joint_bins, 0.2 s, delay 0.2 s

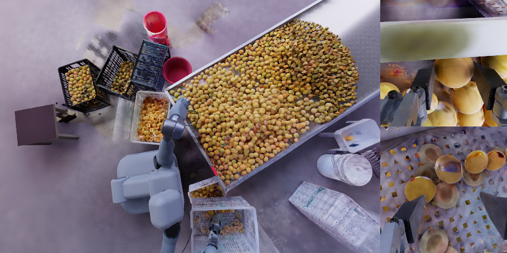R joints -151 22 102 119 27 -17 -53, 310 -385 -20, 33 34 -88, 89 -42 17, 65. L joints 85 59 27 -107 46 -22 -21, 187 610 16, -4 10 -99, -33 94 10, 41. Camera 197 291 1417, 3 11 -99, 98 -18 1

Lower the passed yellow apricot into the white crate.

137 132 151 120 141 137 95 149 117 138 135 129 139 123 110 93
